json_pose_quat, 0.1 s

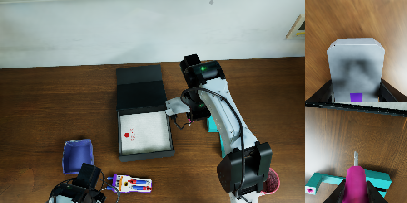R 416 -145 165, 0 -1 -100, 99 15 0, 21. L 151 204 21, -2 0 -100, -88 48 2, 44. Camera 60 -7 941, 47 0 -88, -3 -100 -1
{"right": {"position": [0.416, -0.145, 0.165], "rotation": [0.001, 0.650, 0.760, -0.003], "gripper": 0.021}, "left": {"position": [0.151, 0.204, 0.021], "rotation": [0.009, 0.511, -0.860, -0.007], "gripper": 0.044}}

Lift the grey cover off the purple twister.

{"right": {"position": [0.406, -0.142, 0.175], "rotation": [-0.011, 0.662, 0.749, 0.018], "gripper": 0.007}, "left": {"rotation": [0.008, 0.512, -0.859, -0.007], "gripper": 0.066}}
